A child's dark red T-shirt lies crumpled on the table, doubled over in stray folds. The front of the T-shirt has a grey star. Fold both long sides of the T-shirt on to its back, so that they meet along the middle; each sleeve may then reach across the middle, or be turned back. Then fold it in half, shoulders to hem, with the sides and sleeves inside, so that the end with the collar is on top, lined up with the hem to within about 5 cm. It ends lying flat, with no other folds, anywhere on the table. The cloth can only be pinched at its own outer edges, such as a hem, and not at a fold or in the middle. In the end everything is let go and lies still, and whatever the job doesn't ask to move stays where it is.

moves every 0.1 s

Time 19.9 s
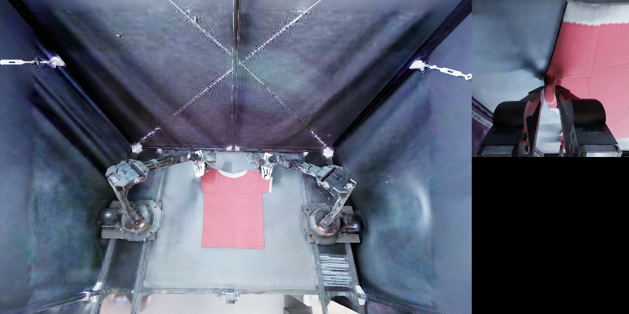C564 R538783365458591507482500402011 L465782367540592507483500599009

R495505509 L501503506
R496502507 L502499504
R497499505 L502497503
R497499504 L502497502
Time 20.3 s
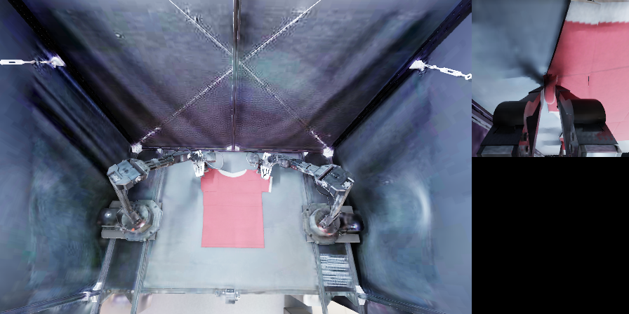C564 R537784366458591507482500402011 L465783368539592507483500598009

R498499505 L503497503
R498499505 L502498501
R498498504 L501498501
R499499502
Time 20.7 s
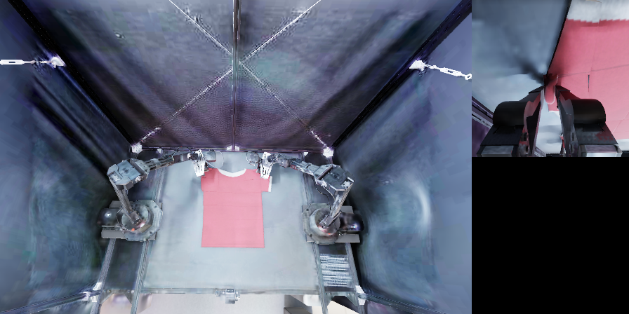C564 R537784367458590508481500402011 L466783368540591507482500598009

hold
hold
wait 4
R501500500500500500515 L501499501500500500516
R500500500500500500515 L500500500500500500516
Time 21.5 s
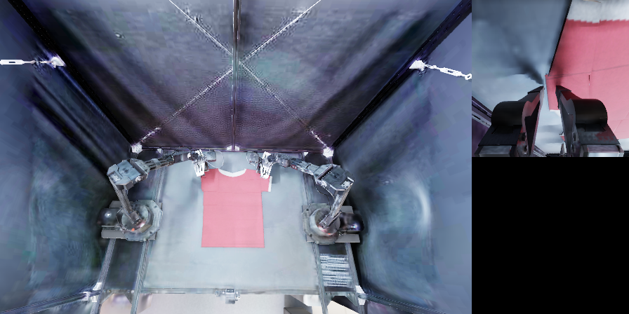C564 R537784367458590508481499402018 L466783368540591507482500598017

R500500500500500500511 L500500500500500500512
hold
hold
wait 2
R504492499 L495491499
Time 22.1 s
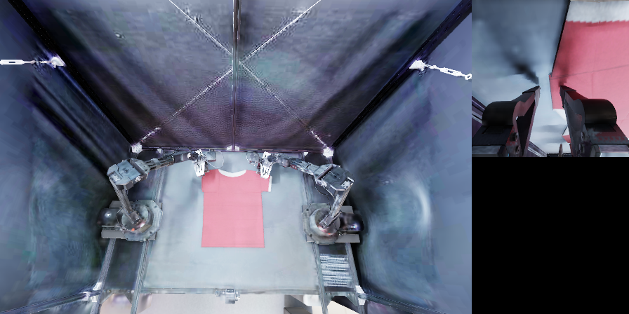C564 R537784367458590508481499402024 L466783368540591507482500598023

R508482499 L492483498
R515466490498506500500 L487469489497494501500
R521456481496511501500 L484462478494489502500
R523469458489521500500 L489473457489478505500
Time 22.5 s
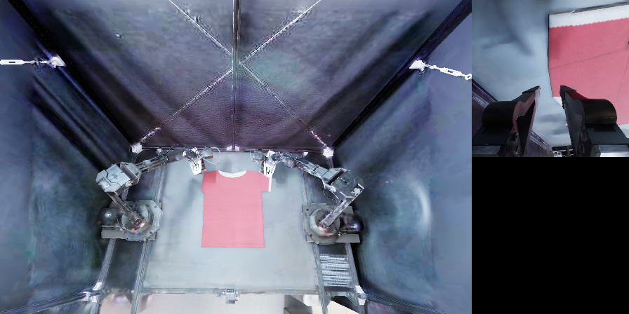C564 R542773363458591508470495405024 L461772365538592507468506595023

R523486442484530499500 L496489440485469507500
R522496433482535499507 L501501430484465509507
R520500427482534498507 L501503428485464509507
R520501429483535498506 L500504430486463510506
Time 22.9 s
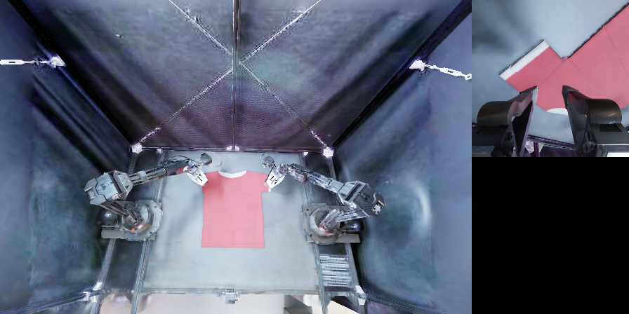C564 R548770341462592506431476432031 L463770342527596504426518564030

R521501430483535498500 L499504431488463510500
R521502431484535497505 L499505432489462511500
R522503431484535496500 L498505431490462511500
R521505437486530496500 L497513439493467511505
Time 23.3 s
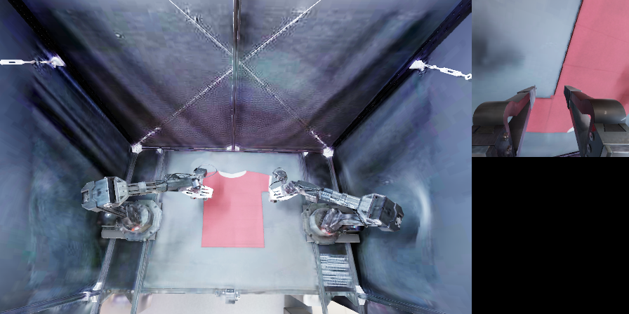C564 R554769318466594503408467480035 L465770318515599500402515514032

R520505446488525496500 L496520447495472510505
R514506467493513496500 L495531467497485507500
R510506485497504497500 L494538485499496505500
R507507495 L494534496500500503500
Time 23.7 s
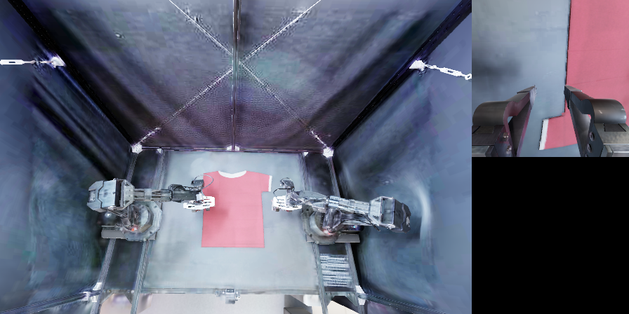C564 R557768308467594501406467500035 L465778308510599499401510494036

R506506497 L494526497
R506507497 L494517497500501503500
R506506498 L494511497500501503500
R504505499 L493508497500501503500
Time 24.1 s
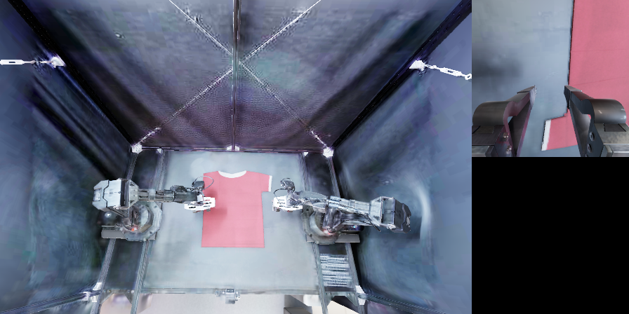C564 R558769308468595501405468500035 L465782308510599499401510494036

R502504498 L493507497500502503500
R501503499 L493507497500502503500
R501501499 L494506497500501503500
L495505497
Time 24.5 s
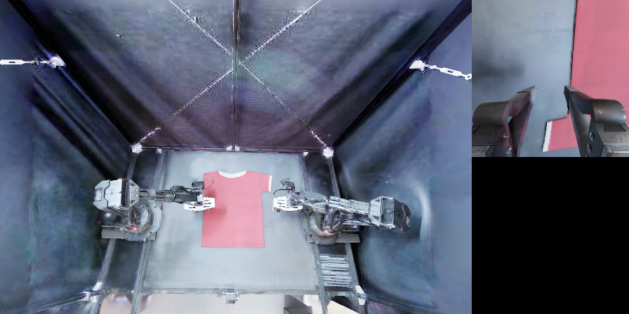C564 R558770307469595501405469500035 L465783308509600499401509494036

L497503498
L498502499
hold
hold
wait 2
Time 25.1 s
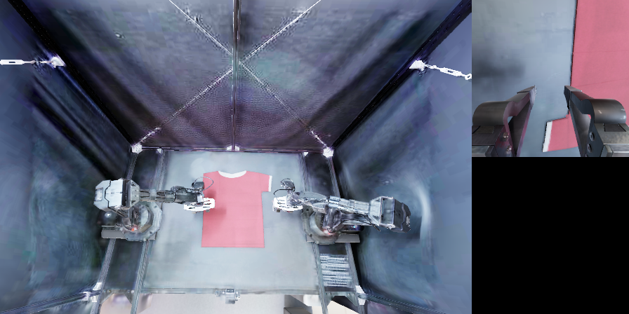C564 R558770307469595501405469500035 L464783308508600499400508494036

L500500500500500500464
L500500500500500500464
L500500500500500500478
L499501500500500500489
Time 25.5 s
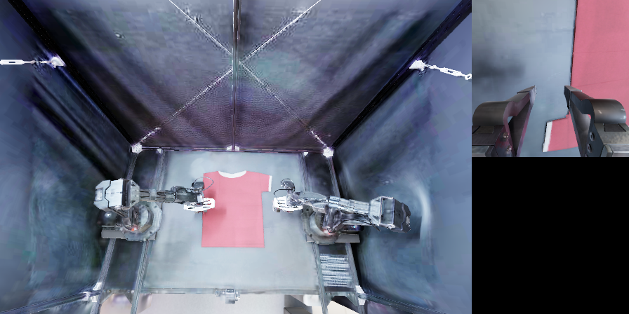C564 R558770307469595501405469500035 L464783308508600499400508494011

L500500500500501499489
L500500500500500500489
L501494500500500507490
L502488500499500514490
L506478501499500526490
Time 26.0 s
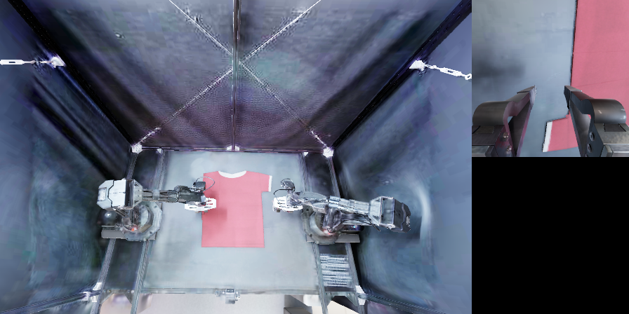C564 R558770307469595501405469500035 L464781308495600498400495494011

L509470501498500535490
L517463501498501541490
L524457502498500542490
L538458502499500536490
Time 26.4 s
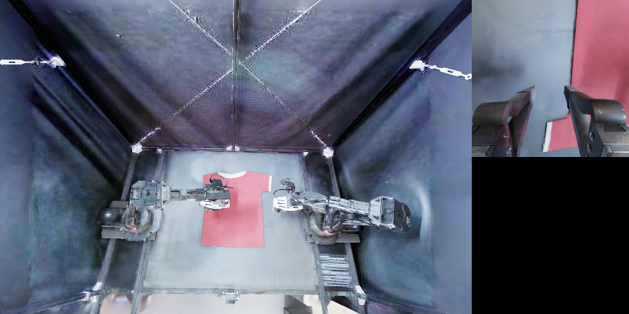C564 R558770307469595501405469500035 L470770308448586495414448496011

L547460504500500529490
L556475503501500512490
L559487504501499498490
L556507504501499486490
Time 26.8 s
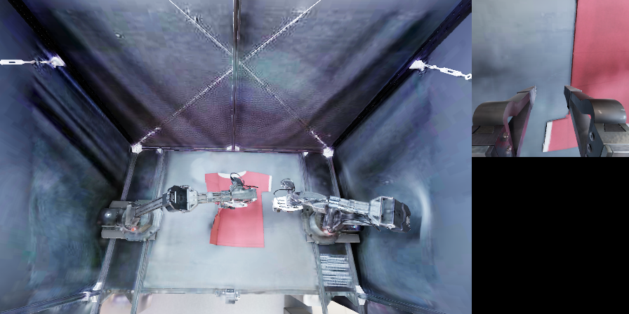C564 R558770307469595501405469500035 L489766309436577495423436497011

L551521504502499481490
L536525502502499481490
L523523502501499484490
L512510501501500490490
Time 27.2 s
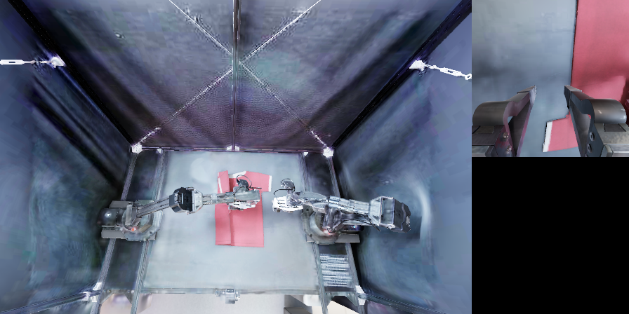C564 R558770307469595501405469500035 L500777310450586496414450496011

L507495501501499494490
L505491501501499496490
L504492501500499497490
L504492501500500497490
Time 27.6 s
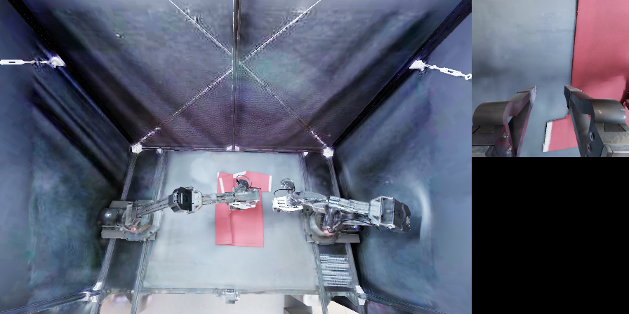C564 R558770307469595501405469500035 L500777309451587496413451496011

L504492501500500497490
L504491500501500497490
L503493501
L501494501
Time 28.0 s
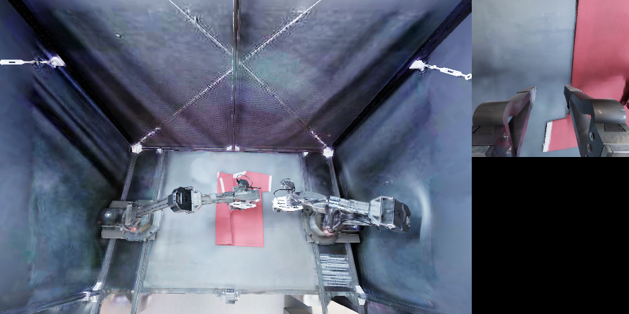C564 R558770307469595501405469500035 L501776310453588496412453496011

L501495501
L500496500
L500497501
L500498500
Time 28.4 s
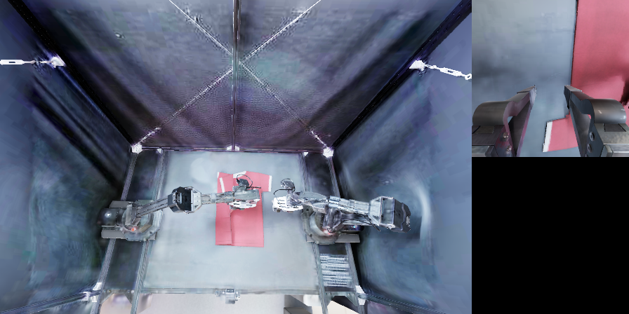C564 R558770307469595501405469500035 L501776310454589496412454496011

hold
hold
hold
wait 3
L500500500500499500514
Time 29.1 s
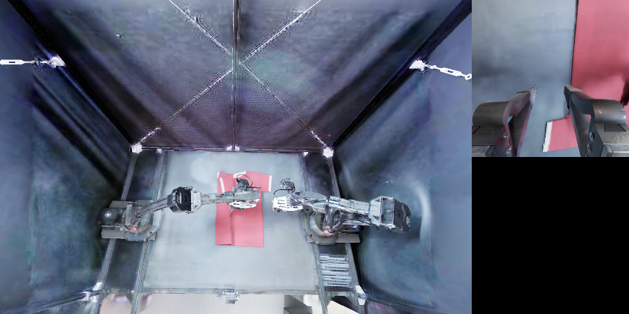C564 R558770307469595501405469500035 L501775310454589497411454495012

L500500501500500500514
L500500501499500500511
hold
hold
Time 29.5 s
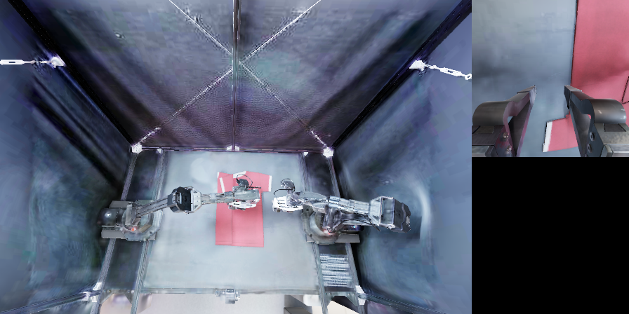C564 R558770307469595501405469500035 L501775310454589496412454495024

hold
hold
L503490499
L506479500
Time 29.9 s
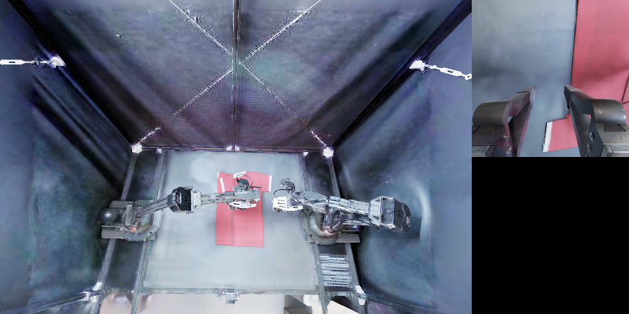C564 R558770307469595501405469500035 L502772309454589496411454496024

R492503501501499495500 L495471500501500491500
R492503501501499495500 L489481501501500490500
R484503502501497494500 L478473499501500481500
R475504505501496490500 L464475499501500474500
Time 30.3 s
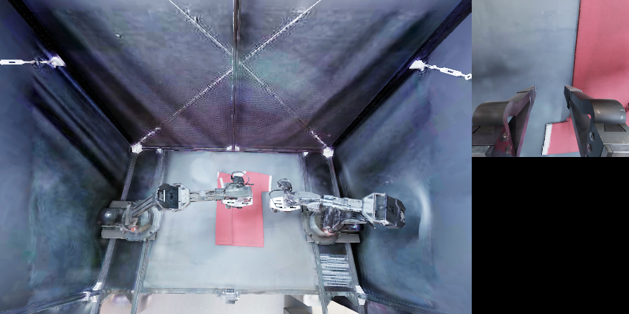C564 R556772308477597501403477499035 L496763309469595497405469496024

R480502504501497492500 L468484500501500477500
R476503504501496491500 L458488501501500472500
R476503505501497492500 L450496514501514473500
R477504503501497492500 L447497526501526472500
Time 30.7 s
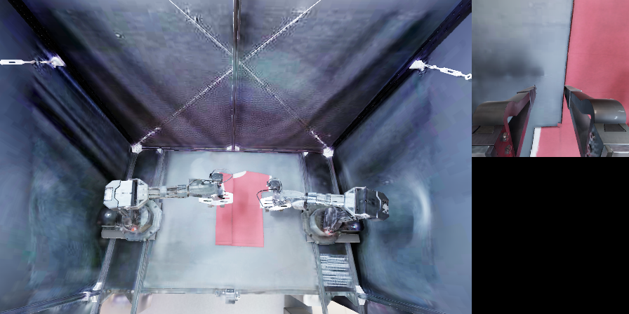C564 R549775309490599500401490495035 L481755310504600499400504508024

R482502502501499497500 L451506539504536481505
R486501501 L457511544506541487505
R489500500 L460514544508543491505
R489499501 L462514544510542492500
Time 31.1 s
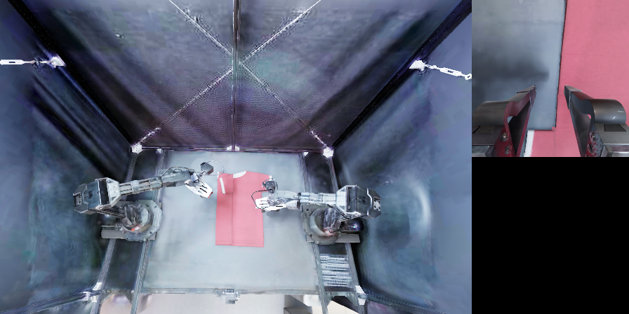C564 R546777309493600501400493495035 L466756323521598499418518555029

R489500500 L462513544511542492500
R488500500 L462513544511542492500
R489500501 L462514544513540492506
R489500501 L462514543513539491506
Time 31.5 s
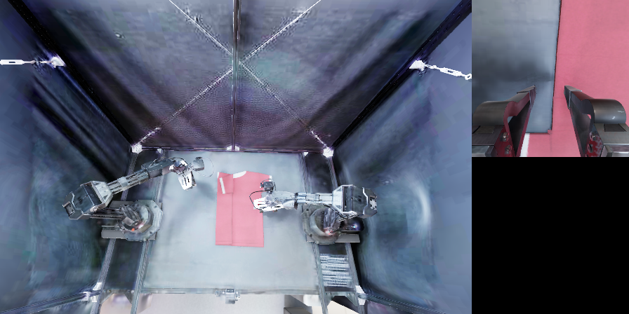C564 R544779309493600501400493494035 L450757341534594501473509596034

R490506500 L469512535511531493500
R491512500 L476512528508522494500
R493514501 L488510514503511497500
R496513500 L495511505499503499500
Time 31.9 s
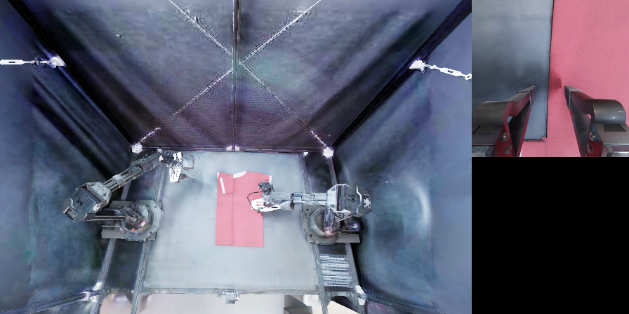C564 R542783309492600501400492494035 L443758350541591502500497600035

R499508500 L499510500497500501500
R500503499 L500510499497499501500
L500510500497499501500
R501498499 L500510500497499501500
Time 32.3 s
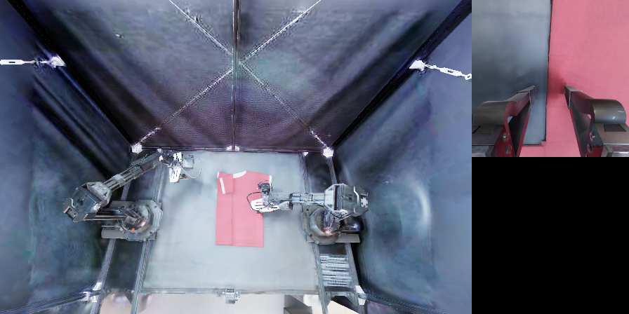C564 R541785309492600501401492494035 L443759350542591501500498600035

R501498499 L500509500497499501500
R501498498 L500506500
R501498499 L499503500
hold
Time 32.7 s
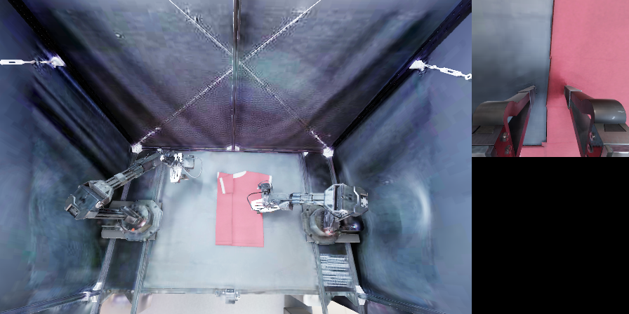C564 R541785309492600501400492494036 L443760350541591500500500600035

hold
R499498500
hold
hold
hold
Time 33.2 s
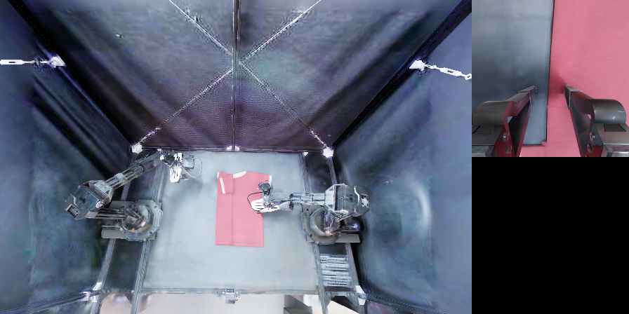C564 R541785309492600501401492494036 L443760350541591500500500600035

R500500500500500500465
R500500500500500500465
R499499501500500500479
R499499501500500500490
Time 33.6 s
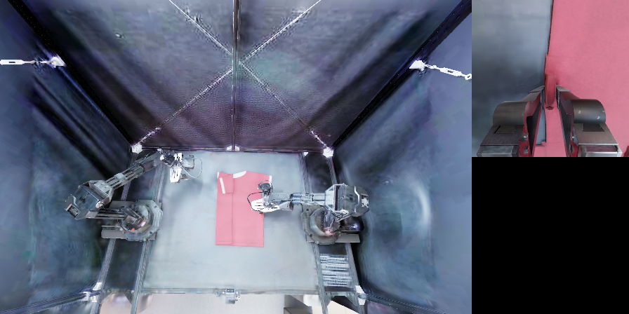C564 R541785309492600501401492494011 L443760350541591500500500600035

R499499501500500500490
R499500500500500500490
R499495500500500493490
R497488501501500486490
R493479500502499473490
